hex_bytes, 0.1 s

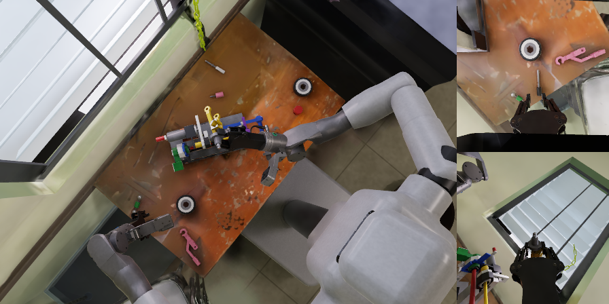R -17 1032 109, -88 -48 7, 45 -76 46, 34. L -247 1268 -142, 21 97 13, 32 6 -95, 31. Camera 1330, 1 100 7, 100 -1 0

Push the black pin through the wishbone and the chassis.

7FA8027FE800800800FFF7EA80D81A7E97EF7F290D
